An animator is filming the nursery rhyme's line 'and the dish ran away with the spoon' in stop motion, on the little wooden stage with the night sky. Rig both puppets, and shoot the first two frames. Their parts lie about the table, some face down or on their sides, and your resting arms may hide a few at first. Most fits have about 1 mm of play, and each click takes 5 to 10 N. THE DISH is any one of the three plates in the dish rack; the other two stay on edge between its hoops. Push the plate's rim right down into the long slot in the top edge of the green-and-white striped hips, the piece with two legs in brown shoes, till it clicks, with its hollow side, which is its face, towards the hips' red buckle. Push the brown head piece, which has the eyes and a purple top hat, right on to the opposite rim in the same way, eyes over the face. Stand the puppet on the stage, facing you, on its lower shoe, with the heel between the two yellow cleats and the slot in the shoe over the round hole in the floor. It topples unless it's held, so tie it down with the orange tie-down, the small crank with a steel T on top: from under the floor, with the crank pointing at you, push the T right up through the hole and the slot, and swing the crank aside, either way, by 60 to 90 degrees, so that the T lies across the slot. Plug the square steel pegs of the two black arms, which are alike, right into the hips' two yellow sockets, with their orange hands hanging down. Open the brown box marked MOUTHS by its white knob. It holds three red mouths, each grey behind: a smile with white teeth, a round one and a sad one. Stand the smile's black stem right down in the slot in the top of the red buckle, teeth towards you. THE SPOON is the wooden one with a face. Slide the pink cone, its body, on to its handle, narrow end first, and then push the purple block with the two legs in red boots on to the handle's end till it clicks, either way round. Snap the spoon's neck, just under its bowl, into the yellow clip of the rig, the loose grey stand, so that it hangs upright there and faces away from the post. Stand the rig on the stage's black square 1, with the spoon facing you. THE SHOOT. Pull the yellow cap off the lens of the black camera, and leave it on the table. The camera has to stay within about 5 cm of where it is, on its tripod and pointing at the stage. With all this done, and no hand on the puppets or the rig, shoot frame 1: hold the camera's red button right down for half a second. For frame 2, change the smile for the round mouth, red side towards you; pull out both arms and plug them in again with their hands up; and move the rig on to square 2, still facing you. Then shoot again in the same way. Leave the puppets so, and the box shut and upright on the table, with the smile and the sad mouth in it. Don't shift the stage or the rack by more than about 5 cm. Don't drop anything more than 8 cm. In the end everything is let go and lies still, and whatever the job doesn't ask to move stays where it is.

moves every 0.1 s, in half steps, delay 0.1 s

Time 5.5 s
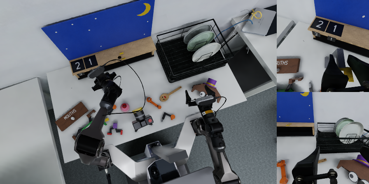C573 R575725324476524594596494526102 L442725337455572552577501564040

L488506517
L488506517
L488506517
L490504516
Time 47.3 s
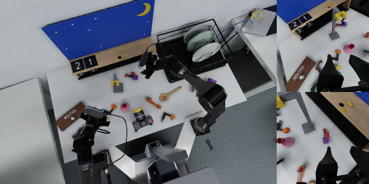C573 R504732355450584522534496594051 L448724290509572569594518470049

R540444499503514503500 L531522509484522503500
R544446496503514503500 L530524506484524503500
R551444493505518504500 L533528507483526505500
R563434490504522506500 L539532509482530504500
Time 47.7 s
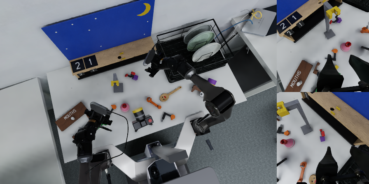C573 R511722355450581529543494590051 L452728293515577562589517458049

R547450493505516504500 L532524507484524503500
R549452492505516504500 L530524506484524503500
R558452486505518504500 L533526507482526502500
R569444484506524506500 L539530509480530503500
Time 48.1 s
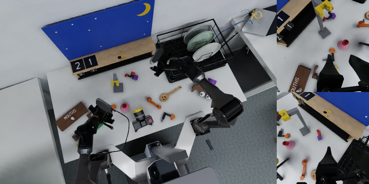C573 R519714354450579537551493585051 L456732295520582554583515446049

R553456489505518504500 L532524505485524501500
R554460485507518505500 L533524503484524503500
R562462479506522506500 L537526504482526502500
R574456475507526509500 L542530508480530503500
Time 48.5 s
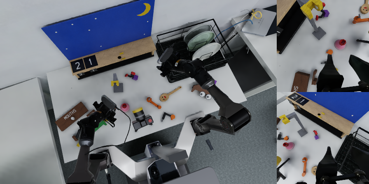C573 R527707352452576544559491580051 L460735297524585546576513436049

R555464483506520506500 L529524502484524503500
R556470479508520507500 L529526502483524505500
R565474472509524510500 L533528503481528506500
R574470469511528510500 L537532504479532505500
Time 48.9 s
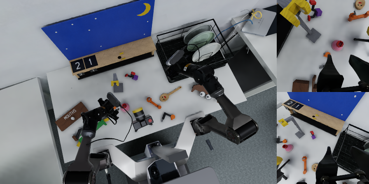C573 R538702347454571553570492571051 L465739299528589536566509426049

R577472468514530513500 L539536505478536507500
R580476466516532514500 L540538506478538507500
R572482470514528513500 L537534502478534507500
R571492468514530515500 L525522496483524505500
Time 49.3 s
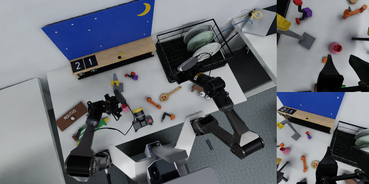C573 R548699341459565564580492560051 L470744302530592525555504416049

R566498468516528516500 L512512489488514504500
R562504469516526514500 L504506489493508502500
R541498480512518508500 L504506489495506502500
R532500486510514508500 L504506489493506502500
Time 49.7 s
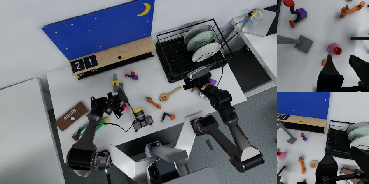C573 R559700335464556574588495546051 L472746303530593520550502413049

R529500489510514508500 L504506489493506502500
R527506488510512508500 L501504490495504502500
R523504489508510507500 L502502494
R520502490508510507500
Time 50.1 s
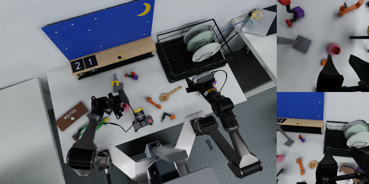C573 R564702333467552579591496540051 L472746301530594517547501412049

R515500493508508507500
R513498492507508505500
R515498495507508505500
R515498493507508505500
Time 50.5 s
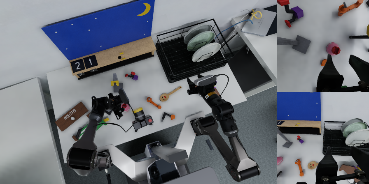C573 R566704331469550581593498536051 L472746301530594517547501412049

R510496495507504505500
R505494498
R502490501
R501490503
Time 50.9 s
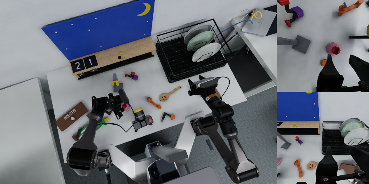C573 R567704330470548582594499535051 L472746301530594517547501412049

R501490503
R501490503
R500492500
R500492500
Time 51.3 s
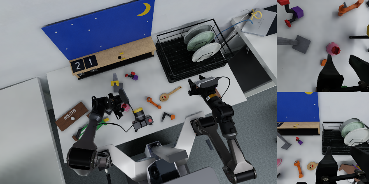C573 R567704331470547583594499535051 L472746301530594517547501412049

R500494500
R502494501
R502496501
R500496500
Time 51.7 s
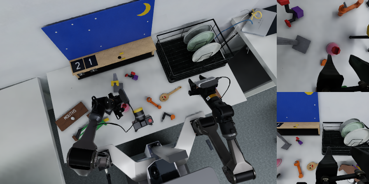C573 R567704331470547583594499535051 L472746301530594517547501412049

hold
hold
hold
hold
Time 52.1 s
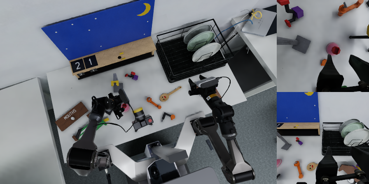C573 R567703331470547583594499535051 L472746301530594517547501412049

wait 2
L506518502
L511532506
L513536505
L513536507
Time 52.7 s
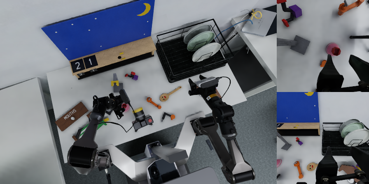C573 R567703331470546583594499535051 L473750302529594515547500412049

L513532505
L511528504
L509524503
L508518503
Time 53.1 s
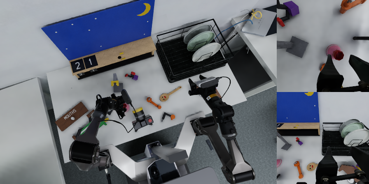C573 R567703331470546583594499535051 L475754302529594516547500412049

L508518503
L508518503
L508520503
L506516502
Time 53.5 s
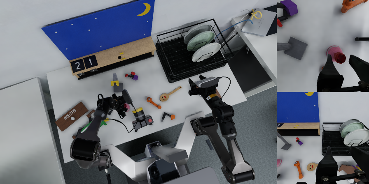C573 R567703331470546583594499535051 L475756303529594516547500412049

L504510499
L503506499
L501504498
L501504498
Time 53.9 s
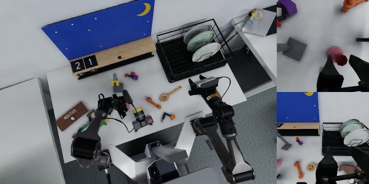C573 R567703331470546583594499535051 L476757303529594516547500412049

L501504498
hold
hold
hold
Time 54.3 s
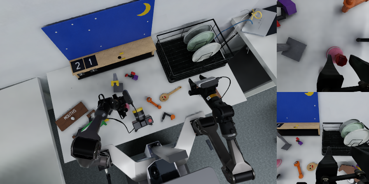C573 R567703331470547583594499535051 L476758303530594516547500412049

hold
L500500500498500499460
L500500500498500499460
L500500500498500499464
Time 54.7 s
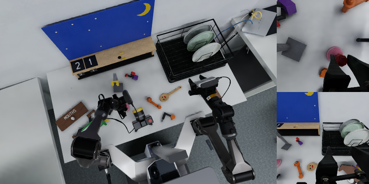C573 R567703331470547583594499535051 L476758303530594516547500412027

L500500500500500500474
L500500500500500500474
L500500500498500499474
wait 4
L500472500
L500446500
